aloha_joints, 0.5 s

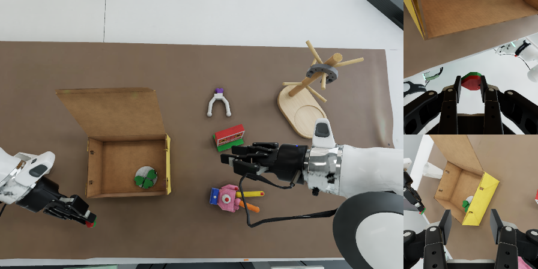R joints 39 -13 -17 -130 59 134 -36, 490 -79 268, 15 79 -59, 42 -59 -69, 50. L joints -2 -8 4 -132 -30 82 9, 318 300 153, -56 -56 -62, 24 -82 53, 32. Camera 462 0 751, 15 -2 -99, 1 -100 2
[-0.039, -0.148, 0.067, -2.307, -0.523, 1.428, 0.164, 0.37, 0.675, -0.235, -0.297, -2.275, 1.035, 2.344, -0.630, 0.57]

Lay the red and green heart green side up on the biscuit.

[-0.065, -0.090, 0.068, -2.281, -0.853, 1.367, 0.080, 0.00, 0.764, -0.272, -0.371, -2.410, 1.449, 2.308, -1.076, 0.57]
